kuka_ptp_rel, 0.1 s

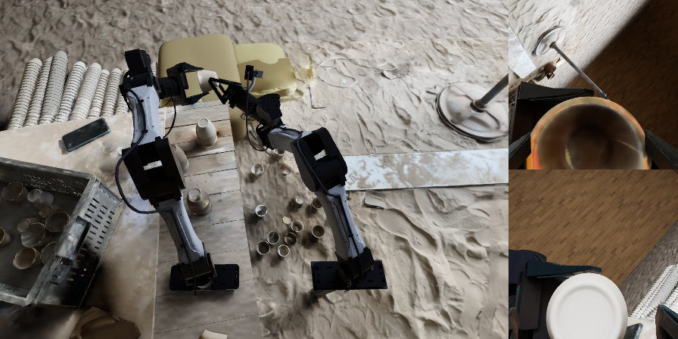R joints 28 139 95 69 -30 62, 523 165 252, 46 81 36, 70 -8 -71, 89. L joints 17 122 116 -46 63 -83, 525 212 250, 52 -77 -36, 71 16 69, 68. Camera -115 50 892, 47 1 -88, -1 -100 -2

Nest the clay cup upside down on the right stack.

R: PTP_REL {A1 0.83, A2 0.89, A3 1.79, A4 -1.34, A5 0.67, A6 -0.49}
R: GRIP(83.8)
L: GRIP(66.4)
